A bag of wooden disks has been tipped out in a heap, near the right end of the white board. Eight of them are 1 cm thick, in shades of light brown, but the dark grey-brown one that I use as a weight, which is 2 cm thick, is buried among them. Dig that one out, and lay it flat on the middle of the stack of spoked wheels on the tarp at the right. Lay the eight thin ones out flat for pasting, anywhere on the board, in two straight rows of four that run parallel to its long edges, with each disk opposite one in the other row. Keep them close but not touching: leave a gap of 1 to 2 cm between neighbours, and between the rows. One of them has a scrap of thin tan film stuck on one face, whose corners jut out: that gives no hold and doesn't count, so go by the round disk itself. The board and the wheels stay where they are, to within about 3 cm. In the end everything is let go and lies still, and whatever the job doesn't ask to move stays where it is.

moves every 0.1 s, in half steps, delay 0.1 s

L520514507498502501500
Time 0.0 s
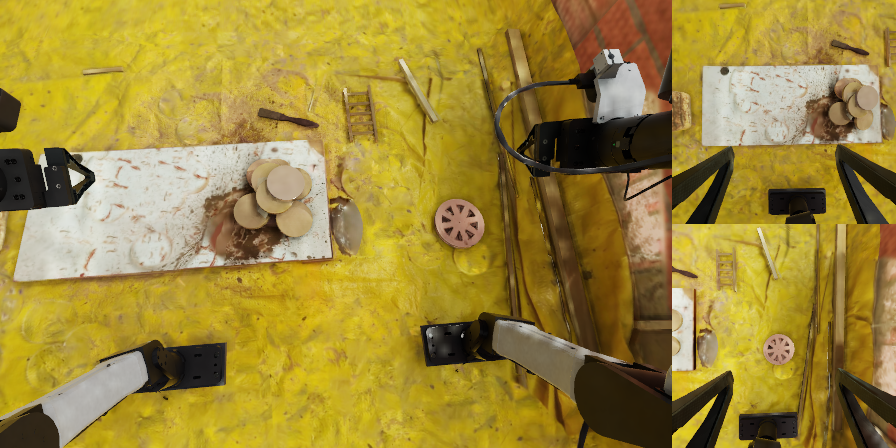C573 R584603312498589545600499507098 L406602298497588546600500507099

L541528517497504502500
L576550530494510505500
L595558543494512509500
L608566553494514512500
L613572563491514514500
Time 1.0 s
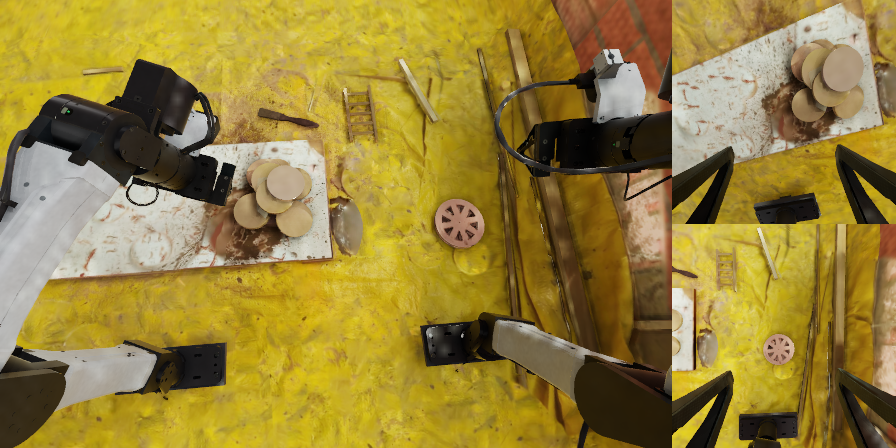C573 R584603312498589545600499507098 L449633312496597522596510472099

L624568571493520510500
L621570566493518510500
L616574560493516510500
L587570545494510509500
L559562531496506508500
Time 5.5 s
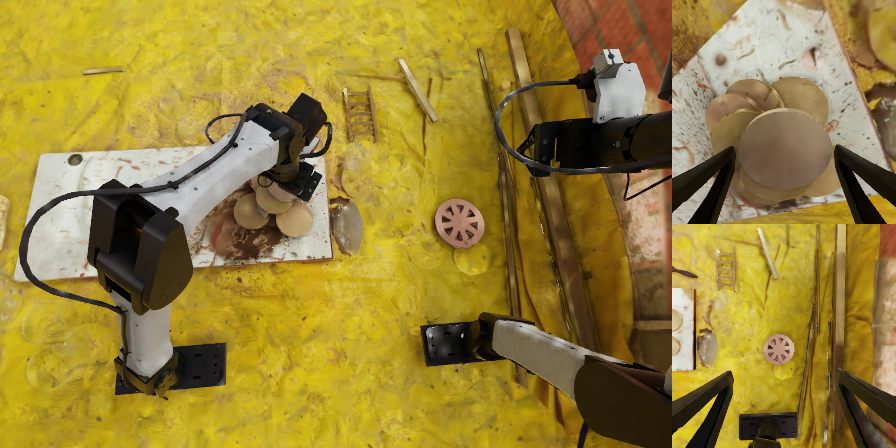C573 R584603312498589545600499507098 L476665327490598515588516456093

L502500499499500498484
L502500499499500498460
L502498499499500498460
L502476499500500500460
L502452499500500500460
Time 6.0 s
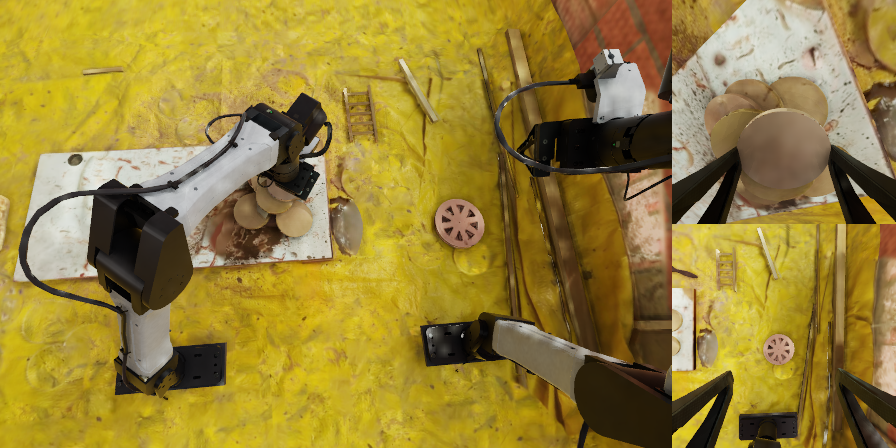C573 R584603312498589545600499507098 L476665327491598515588515456084

L479424499500496500490
L454402499500492497490
L400418493500484497490
L359430489504480495490
L336452486505478494490
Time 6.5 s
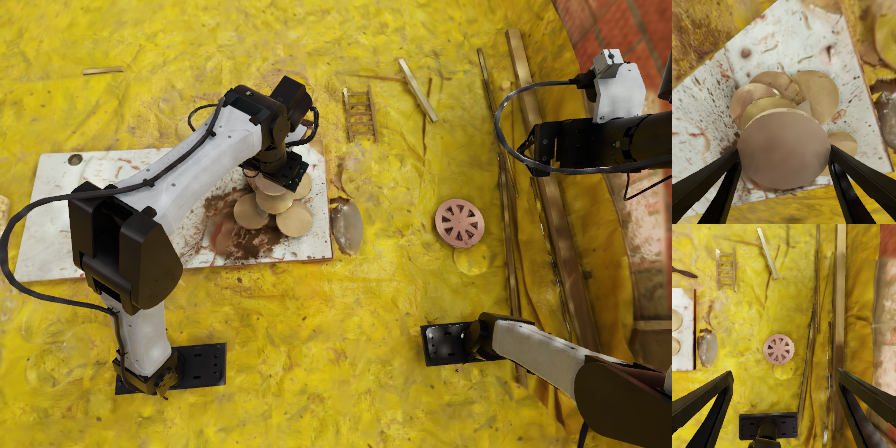C573 R584603312498589545600499507098 L464656327490599512592513463084

L338474488507478492490
L350492498508478491490
L357502500510480490490
L359502506513478490490
L355500507513478490490
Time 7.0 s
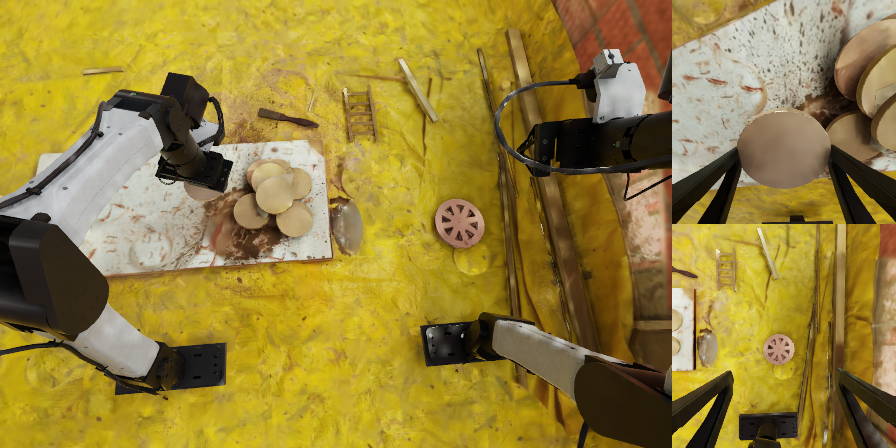C573 R584603312498589545600499507098 L428658322491599507598510483084

L354496510514478492490
L354496510514480492490
L355500507512480493490
L356506506511480494490
L354516506508482494490
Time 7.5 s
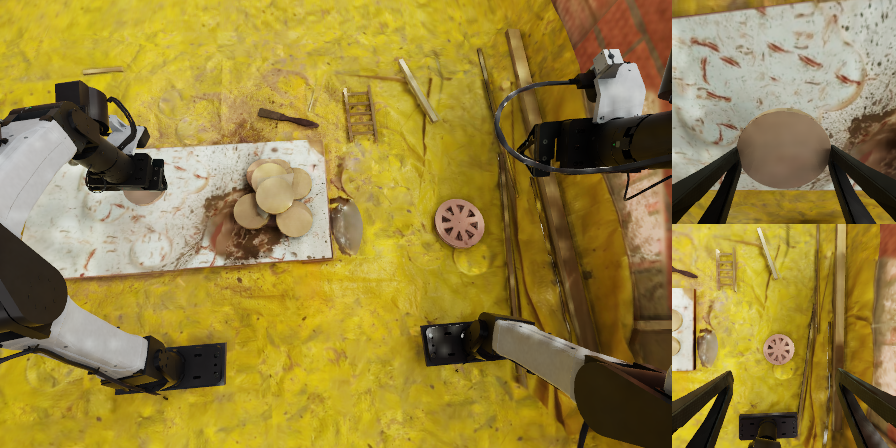C573 R584603312498589545600499507098 L395660320494599509600505506084

L353520511508482494490
L349522516508484494490
L349520516509484496490
L364524516508488497490
L380530508505492496490
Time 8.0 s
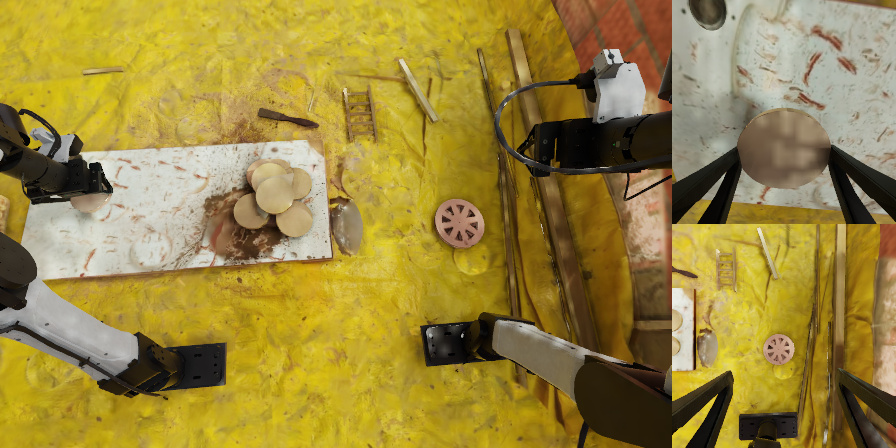C573 R584603312498589545600499507098 L362668320496599510597501523084

L423534508
L456538508503502498490
L488524511
L496506518506504498490
L498498517506502501490
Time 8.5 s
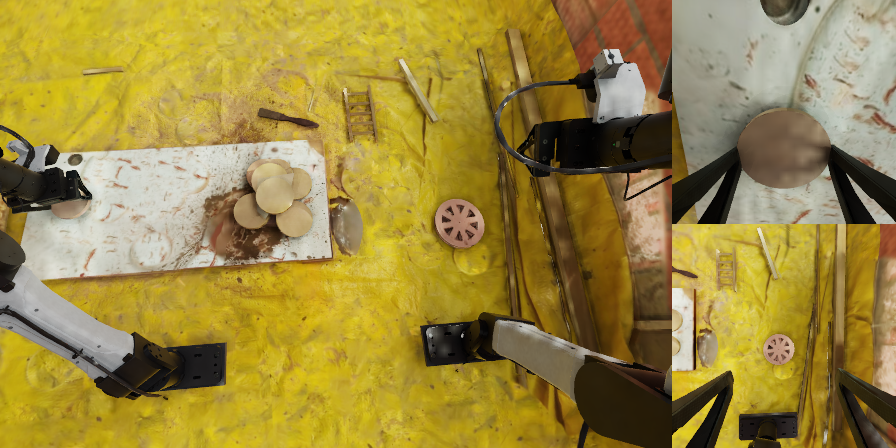C573 R584603312498589545600499507098 L351675319498600509597500526084

L499496516
L498496514
L498496514
L500496513
L498498511
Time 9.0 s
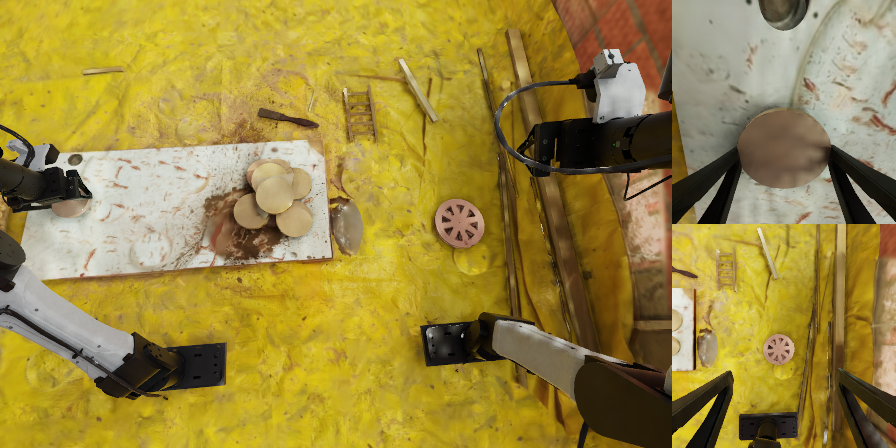C573 R584603312498589545600499507098 L351674319498599510597500526084

L500498510
L502498506
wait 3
L500504503
L498510504
L500512503
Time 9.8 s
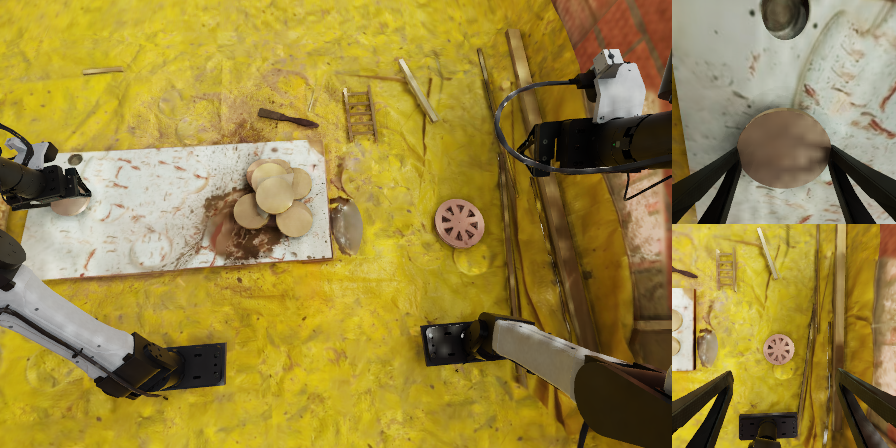C573 R584603312498589545600499507098 L351675320497599511597500525084

L500514503
L501508502
L503506500
L503506498
L503506498
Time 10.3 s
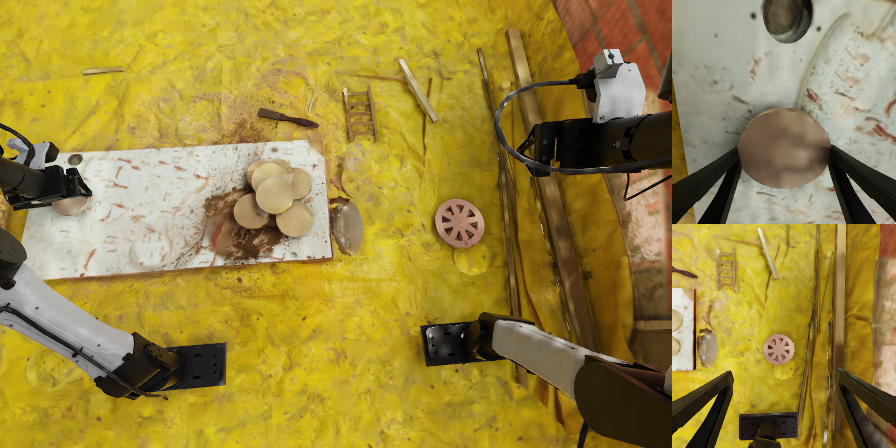C573 R584603312498589545600499507098 L350676321497599512597500525084

L503506498
L505506496
L505506496499500498504
L503506498
L505506496499500498516
L505504496499500498516
L502476496499500498511
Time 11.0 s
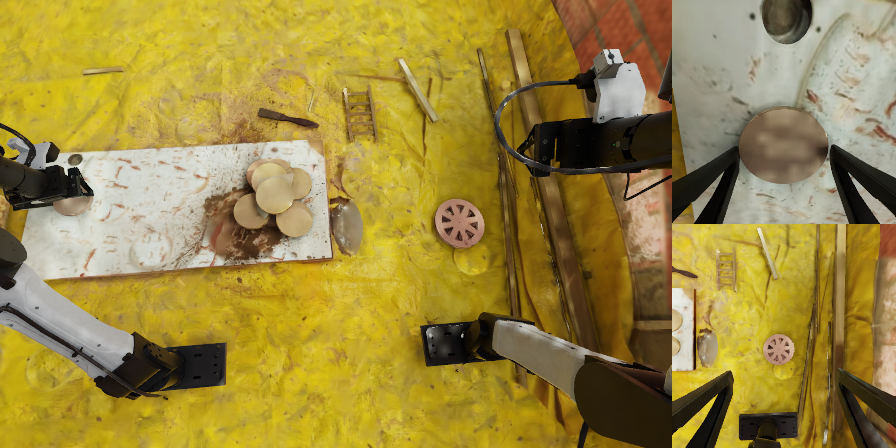C573 R584603312498589545600499507098 L350676321497599512597500525097

L502448499
L516400498497502500500
L527360502500504503500
L580362497498506504500
L627370489499506506500
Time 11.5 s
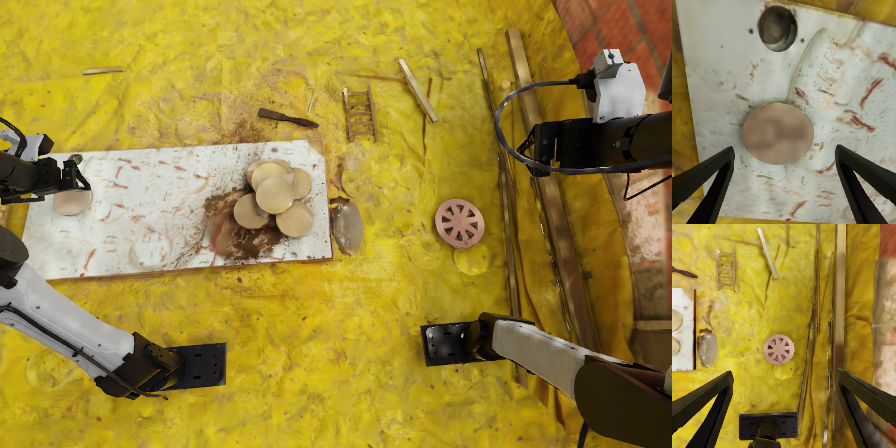C573 R584603312498589545600499507098 L354665323498599511597499523098

L662400482498506507500
L670432479495504506500
L661462481493500508500
L652478482493496510500
L649480485497496512500
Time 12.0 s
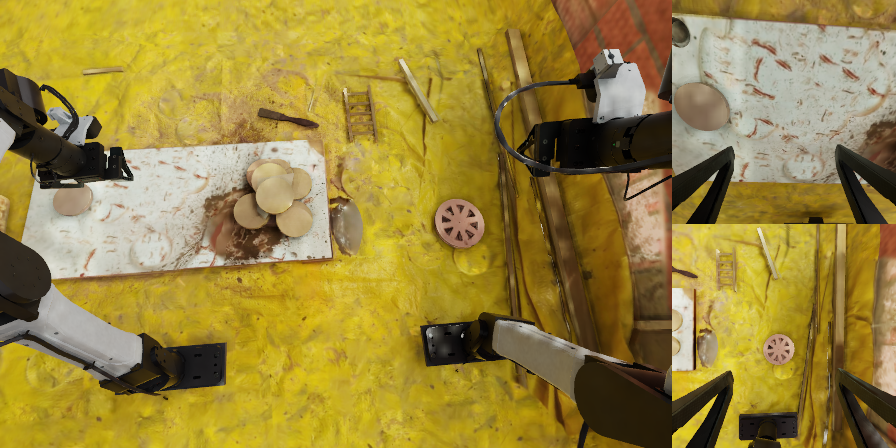C573 R584603312498589545600499507098 L391655321499600506599500512098

L649476488500496513500
L647472492502494513500
L644474494504494515500
L644478491502492513500
L643480487500492513500
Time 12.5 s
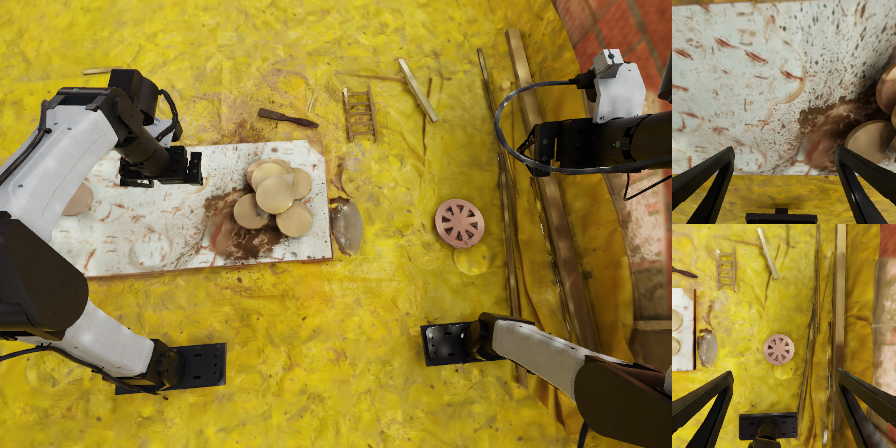C573 R584603312498589545600499507098 L428655321495600504600505504098

L643482490500492513500
L643486497500492513500
L638496496498490511500
L631500494497490512500
L596504495498488511500
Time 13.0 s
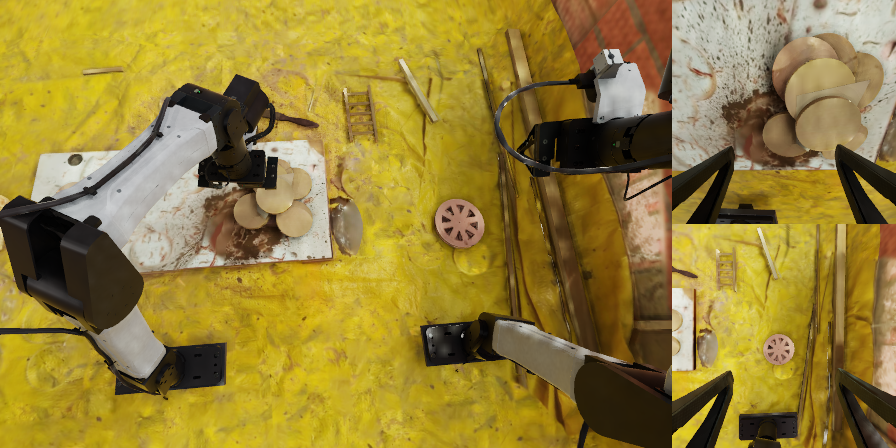C573 R584603312498589545600499507098 L463656320493600503600507499098

L566510498498488511500
L522504496500488510500
L492494503502488509500
L481486505503492508500
L481484505503494508500
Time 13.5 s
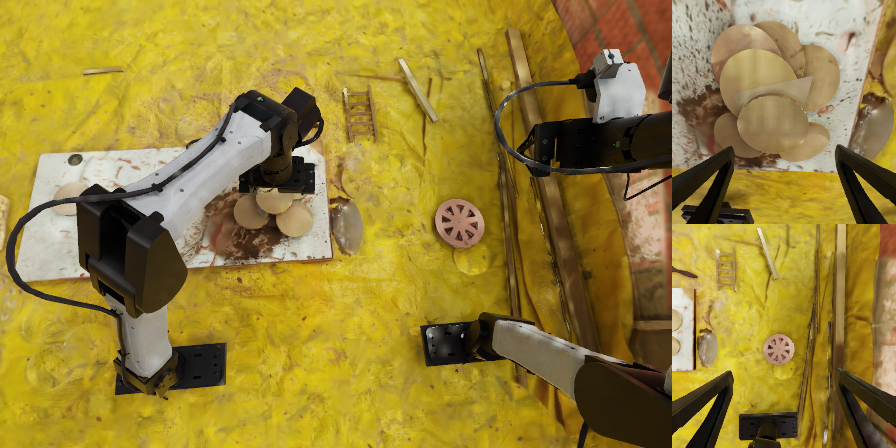C573 R584603312498589545600499507098 L474659318491600501600509502098

L481484505503496508500
L482484506503496508500
L485484506503496508500
L488488507504498505500
L490494503
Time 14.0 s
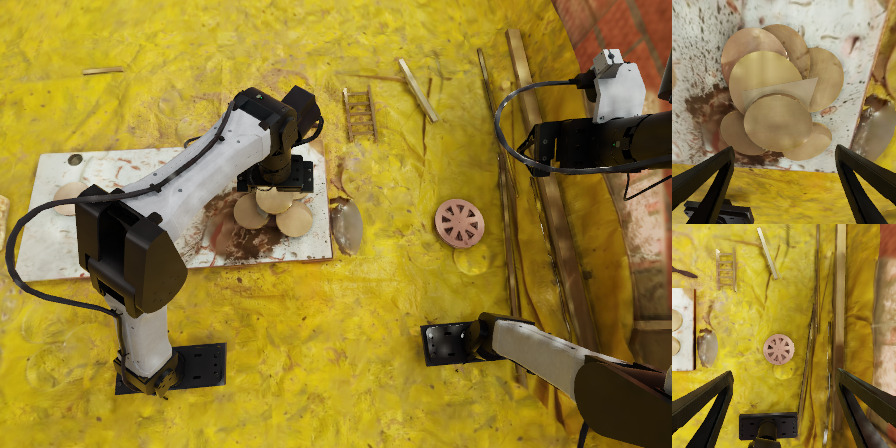C573 R584603312498589545600499507098 L473657319488599502599512504098

L493500500
hold
hold
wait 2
L498512497502500496500
L492526496506500491500
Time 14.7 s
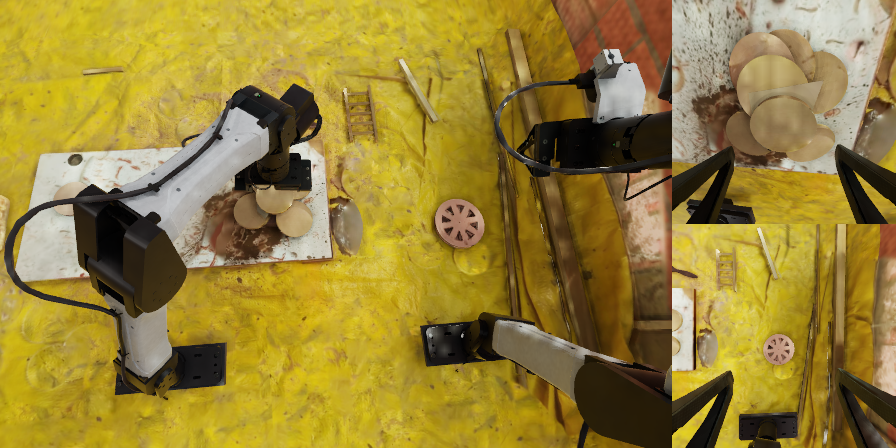C573 R584603312498589545600499507098 L471658319487599502599513504098

L493536500506500491500
L504530515509500488500
L515516524513502488500
L519514518510502490500
L514516509506504491500
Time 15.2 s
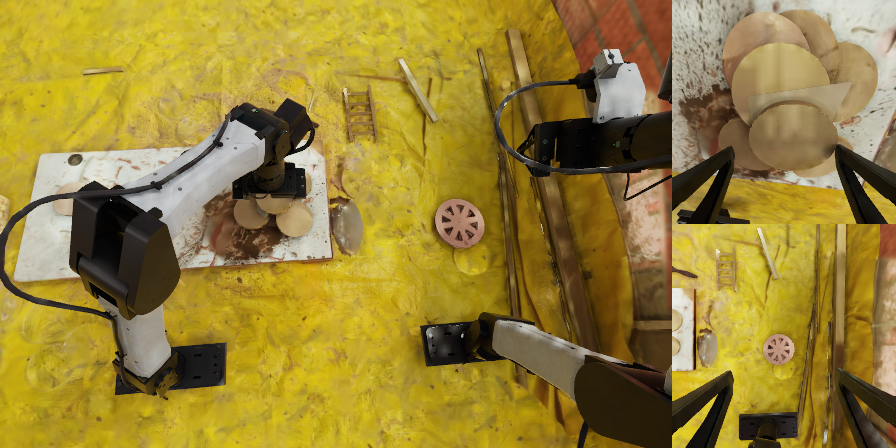C573 R584603312498589545600499507098 L468666318487599502599513506098

L510516507506504491500
L510514503504504492500
L510506503502502493500
L508496504504502495500
L507496502
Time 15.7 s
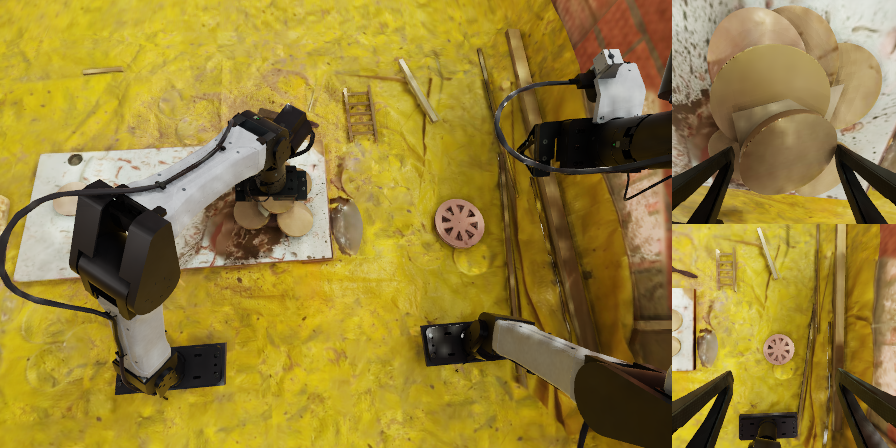C573 R584603312498589545600499507098 L469668319489599504599511506098

L507496502502502496496
L507496502
L506496501502502496495
L504496502
L503496500500502497483
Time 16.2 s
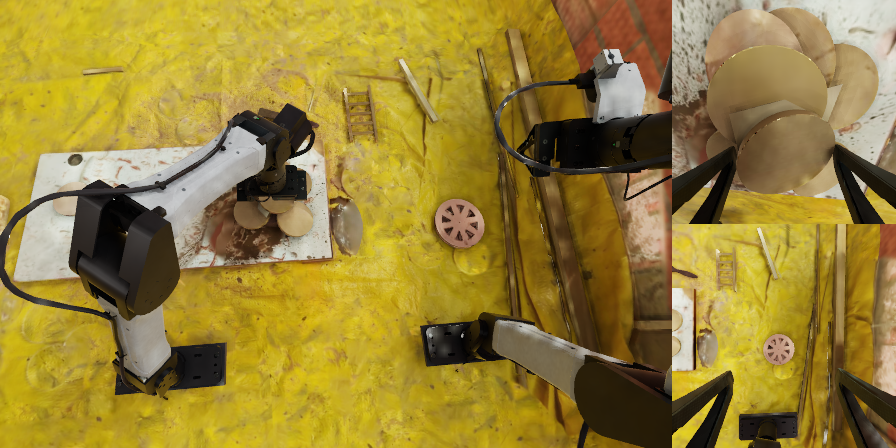C573 R584603312498589545600499507098 L470668319490599504599510505093

L503496500500500497484
L500496500500500500460
L499498498500500500460
L499476498498500501468
L499458496497500502487
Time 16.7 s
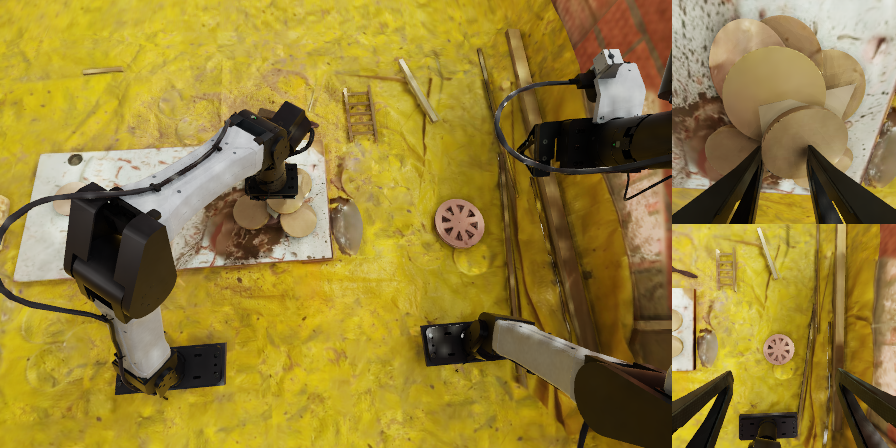C573 R584603312498589545600499507098 L470667319492599506600508505036

L462438489498494501495
L425426484500488500500
L374442473499480498500
L342464464496474498500
L334494460493472498500
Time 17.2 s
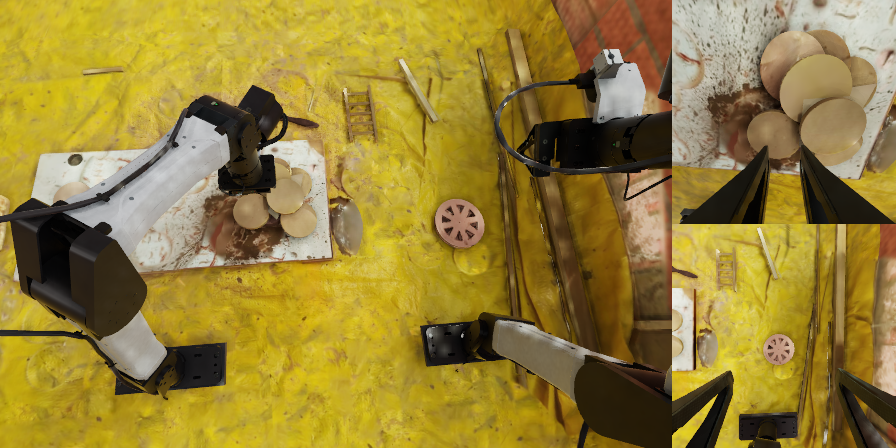C573 R584603312498589545600499507098 L453655316492600505598507516031

L341508463495472496500
L349514469498474494500
L351512475501474492500
L350510481504472492500
L350510481504472492500
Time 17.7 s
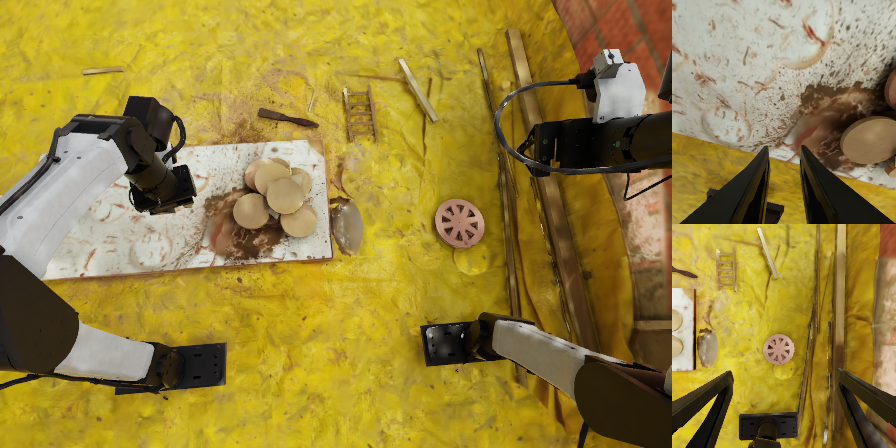C573 R584603312498589545600499507098 L417657308493600499591507541031

L351514480504474492500
L351514480501474492500
L350518478501476492500
L348522482501476492500
L346532486501478492500
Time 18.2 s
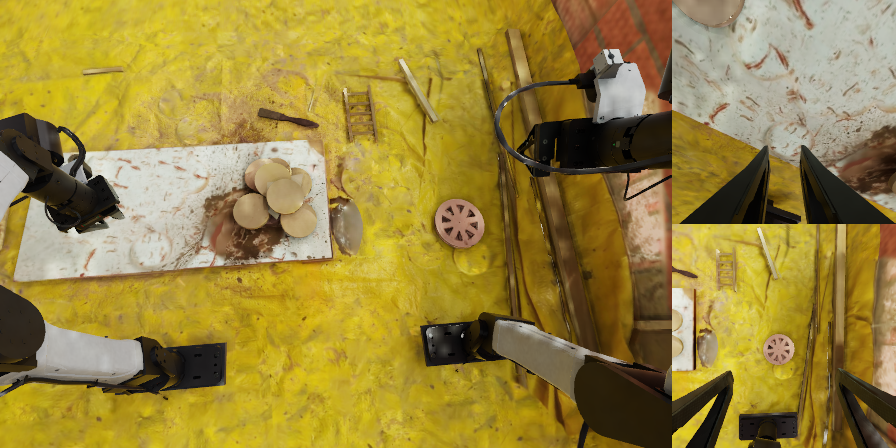C573 R584603312498589545600499507098 L383659300497600498578504563031

L344536490501480492500
L358548492502484493500
L374556493501488494500
L422564499501496494500
L456568508
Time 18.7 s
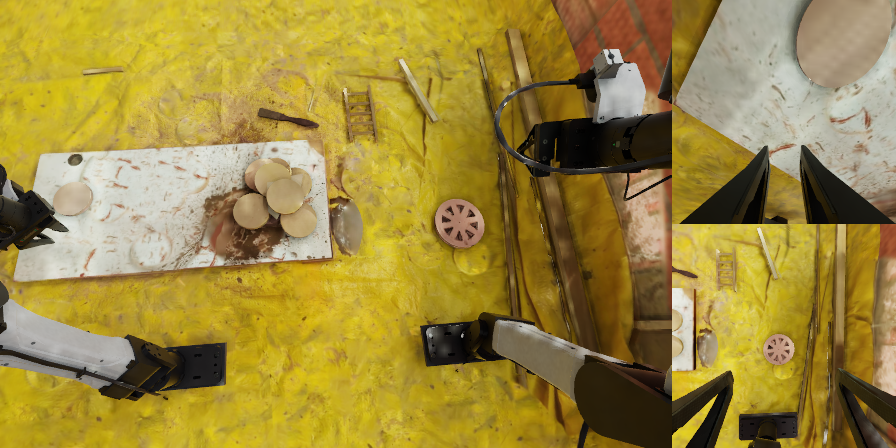C573 R584603312498589545600499507098 L354667295500600497566502575031

L485550516
L495534516
L501524514
L504524509
L506524508
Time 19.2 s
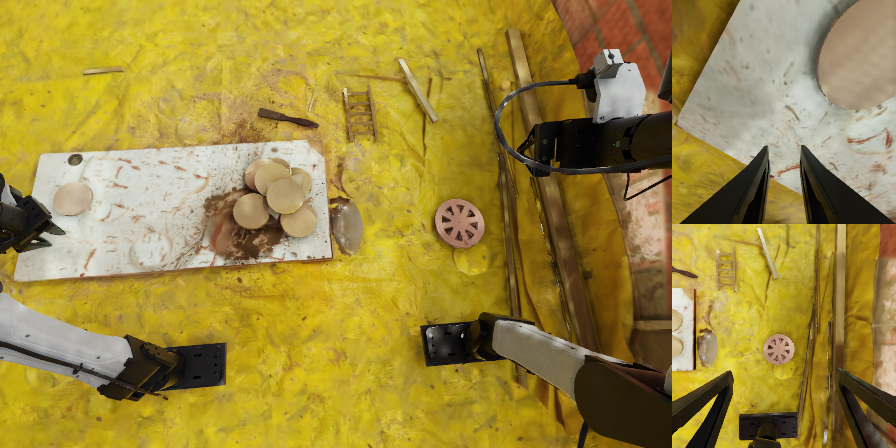C573 R584603312498589545600499507098 L352670296499600498568502574031

L508524507
L506520505
L505514504
L502504503
hold
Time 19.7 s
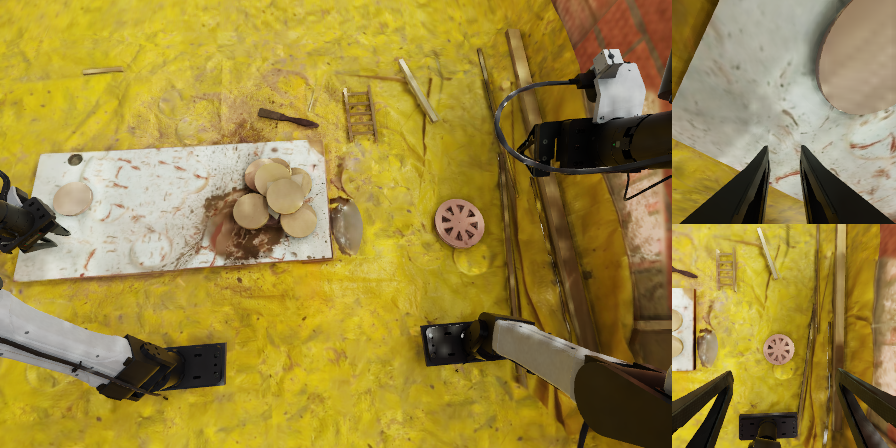C573 R584603312498589545600499507098 L352673296502600498568500574031

hold
hold
L504474502500498500540
L507450502500498500540
L550436513502504503540
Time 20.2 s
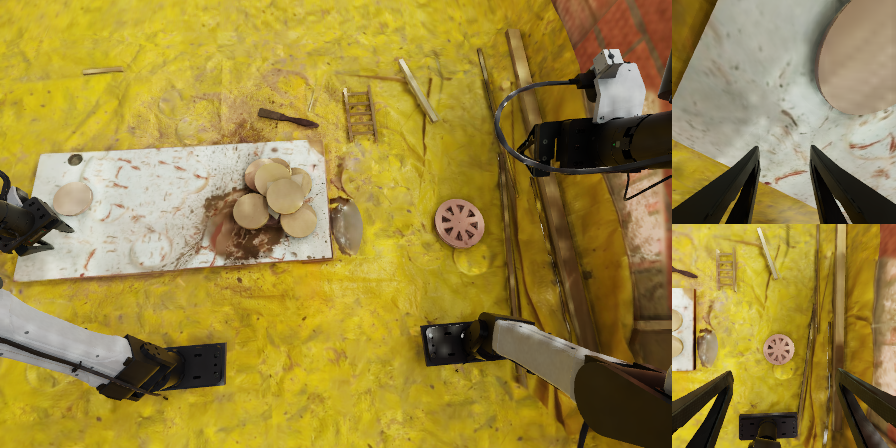C573 R584603312498589545600499507098 L353673296502600498568500574070

L596426520502510506529
L642430525502514506520
L662438525500516507506
L659454520500514510500
L655466515500514510500
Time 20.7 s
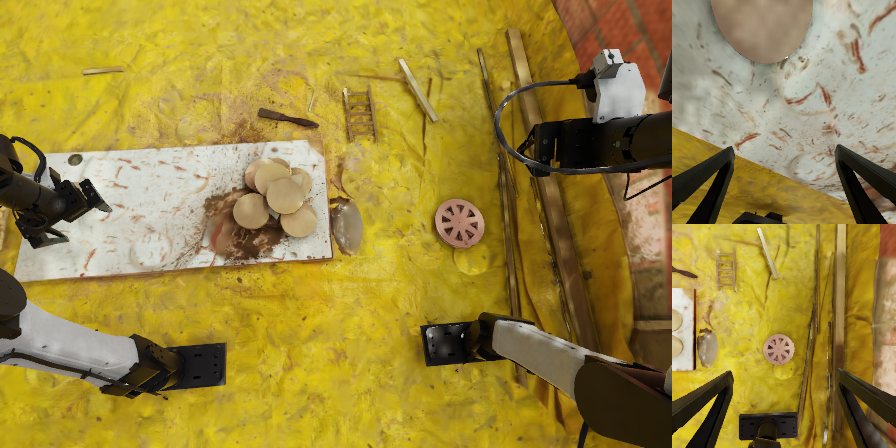C573 R584603312498589545600499507098 L380663303500600499579500562098

L649470515498512511500
L646470517501512512500
L645470518501514514500
L645472516501514514500
L642472515501512514500
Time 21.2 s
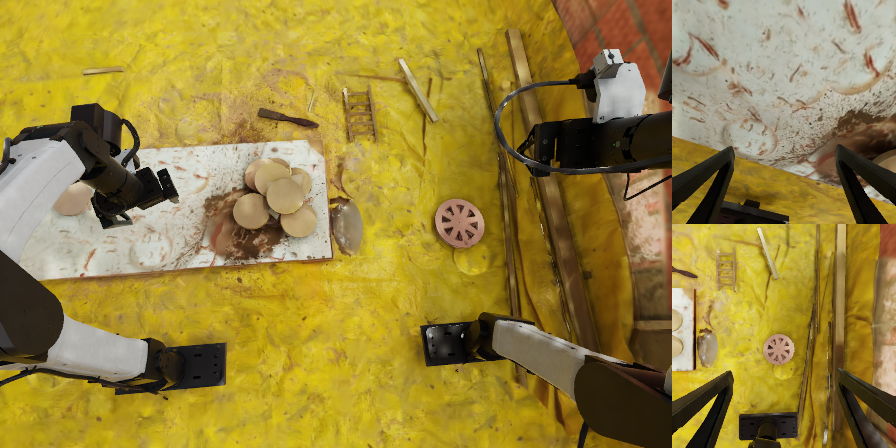C573 R584603312498589545600499507098 L415661309496600498589504545098

L641468521504512515500
L640468529504512515500
L639478528501512514500
L638482523498510514500
L637484522499508516500
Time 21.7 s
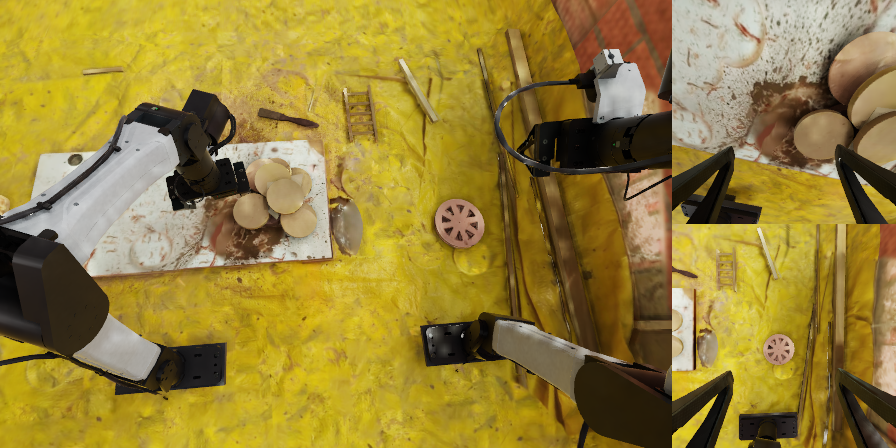C573 R584603312498589545600499507098 L449658315492600501596507527098

L633484522501508514500
L626486520501506514500
L591496514498502514500
L562506508498498514500
L518504497497494512500
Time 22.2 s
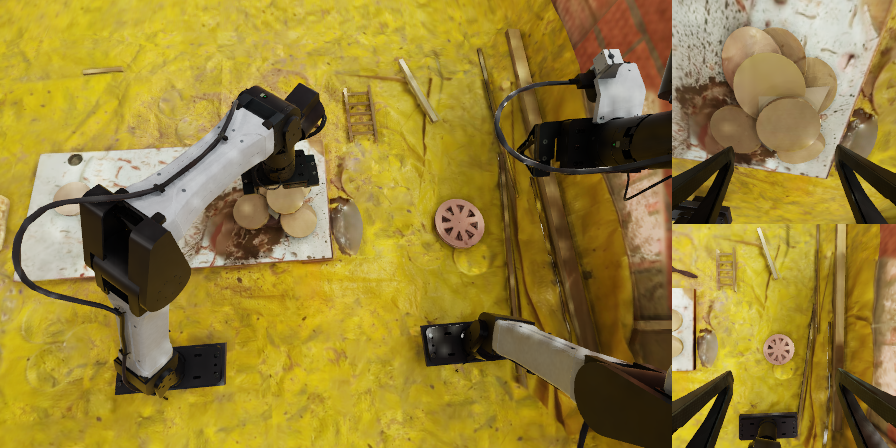C573 R584603312498589545600499507098 L478658320490599503598510517098

L490498497498492511500
L480490497500492510500
L483488501503494508500
L485488504503496508500
L485488504503496508500
